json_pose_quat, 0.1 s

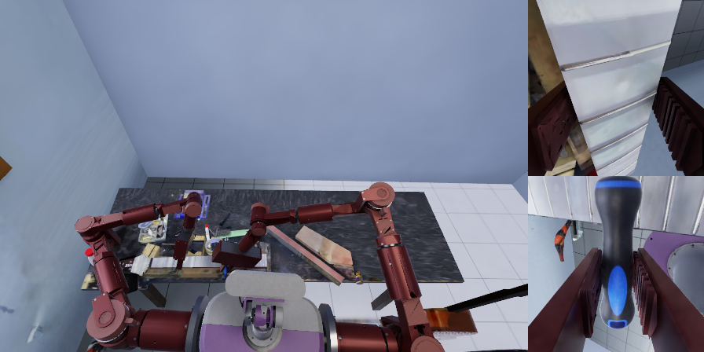R 256 157 129, -11 43 -90, 8 -89 -44, 18. L 284 348 91, -50 22 -84, -87 -7 50, 44. Camera -125 5 1126, 66 2 -75, 6 -100 2
{"right": {"position": [0.256, 0.157, 0.129], "rotation": [0.224, -0.972, -0.052, 0.043], "gripper": 0.018}, "left": {"position": [0.284, 0.348, 0.091], "rotation": [0.103, 0.681, -0.676, -0.263], "gripper": 0.044}}

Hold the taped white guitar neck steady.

{"right": {"position": [0.256, 0.156, 0.129], "rotation": [0.222, -0.972, -0.056, 0.044], "gripper": 0.004}, "left": {"gripper": 0.036}}
